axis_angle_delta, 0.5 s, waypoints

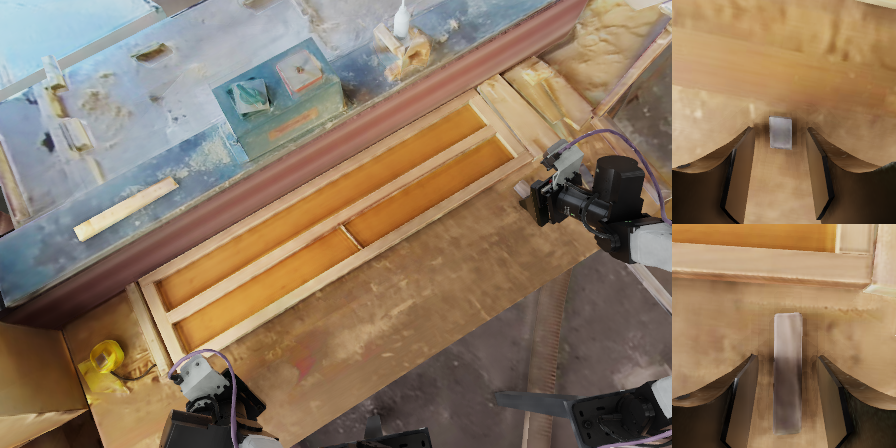R 430 -193 23, 73 34 -60, 42 -91 -1, 47. L 145 465 18, 48 29 -83, 52 -86 0, 42. Camera 135 205 899, 34 1 -94, -18 -98 -8

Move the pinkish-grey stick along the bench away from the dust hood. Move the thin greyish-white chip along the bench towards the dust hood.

right position: 0.0 0.0 -0.1; rotation: 0.03 1.00 0.01 0.1; gripper: 0.2
left position: 0.0 0.0 -0.3; rotation: -0.29 -0.01 0.96 0.4; gripper: 0.0
